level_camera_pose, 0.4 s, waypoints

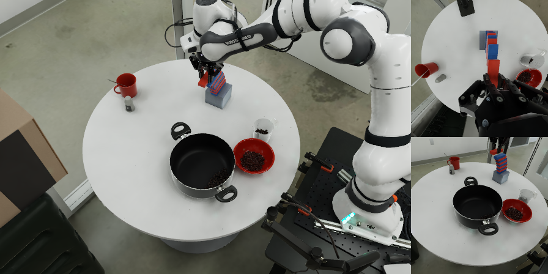R 11 995 963, -1 100 2, 88 1 -47, 29. Camera 1243, 1 82 57, 100 -1 0
R503749491499600502588501453029

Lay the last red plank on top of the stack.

R504752491500600499588500453000
